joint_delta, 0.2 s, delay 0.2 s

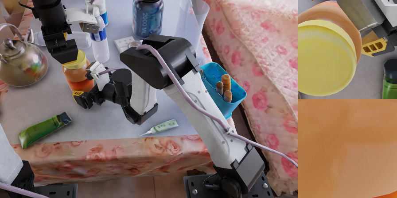R joints 39 149 59 80 -18 -3, 377 146 38, 52 84 -16, 85 -53 -1, 93. L joints -11 108 99 -79 2 61, 355 163 215, 3 -3 -100, -95 -32 -2, 89. Camera -91 -1 608, 57 -9 -82, -8 -100 6

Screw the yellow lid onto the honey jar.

R494483474503492494501 L500500500500502498501
